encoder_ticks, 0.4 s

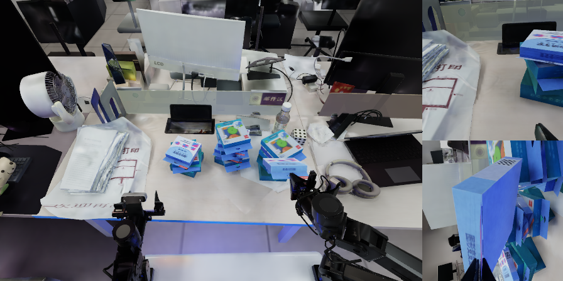R joints 54 35 37 -22 42 107, 236 -184 263, 95 17 -28, -28 2 -96, 2. L joints 4 1 1 -6 0 5, 244 313 142, 99 5 -15, 4 -100 -7, 88. Camera -99 62 858, 63 1 -77, -1 -100 -2
2665,2442,2468,1803,2525,3262,2,2090,2063,2055,1983,2050,2100,88

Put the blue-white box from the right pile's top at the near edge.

2875,2458,2409,1733,2733,3439,0,2090,2063,2055,1983,2050,2100,88
